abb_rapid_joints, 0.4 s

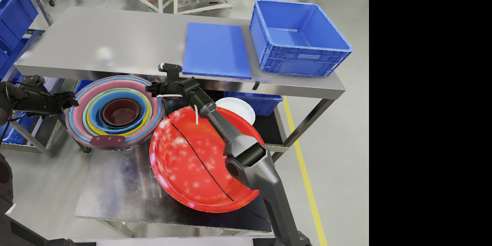R joints 35 138 -137 0 43 25, 540 70 167, 63 45 -64, -29 89 34, 55. L joints 23 103 -82 -31 49 17, 447 400 165, 57 -16 -81, -25 90 -35, 55. Camera -14 8 701, 60 -4 -80, -1 -100 4
T_ROB_R: MoveAbsJ [34.5,138.1,-137.4,-0.1,43.2,25.5], vmax, fine, tool0;
T_ROB_R: g_MoveTo 54.7;
T_ROB_L: MoveAbsJ [23.0,102.6,-82.3,-31.0,48.7,17.0], vmax, fine, tool0;
T_ROB_L: g_MoveTo 54.7;

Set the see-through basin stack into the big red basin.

T_ROB_R: MoveAbsJ [35.6,138.3,-129.2,-1.6,35.8,27.4], vmax, fine, tool0;
T_ROB_R: g_MoveTo 55.4;
T_ROB_L: MoveAbsJ [22.8,104.3,-75.3,-35.6,41.3,23.9], vmax, fine, tool0;
T_ROB_L: g_MoveTo 56.0;
